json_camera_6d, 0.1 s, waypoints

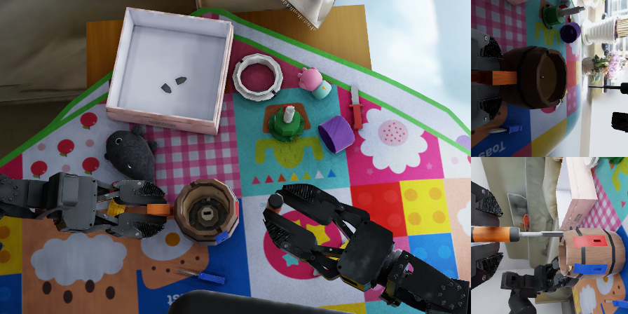R 59 69 897, -82 -45 36, -54 82 -20, 20. L -126 88 1056, 88 12 46, 0 97 -25, 16. Camera 1115, 0 -23 -97
{"right": {"position": [0.059, 0.069, 0.897], "rotation": [0.207, 0.358, 0.911, -0.536, 0.820, -0.200], "gripper": 0.020}, "left": {"position": [-0.126, 0.088, 1.056], "rotation": [0.478, -0.216, -0.851, 0.001, 0.969, -0.245], "gripper": 0.016}}

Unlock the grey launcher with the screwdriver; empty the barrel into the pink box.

{"right": {"position": [0.059, 0.069, 0.896], "rotation": [0.206, 0.359, 0.910, -0.534, 0.821, -0.202], "gripper": 0.000}, "left": {"position": [-0.125, 0.088, 1.059], "rotation": [0.473, -0.216, -0.854, 0.005, 0.970, -0.243], "gripper": 0.000}}
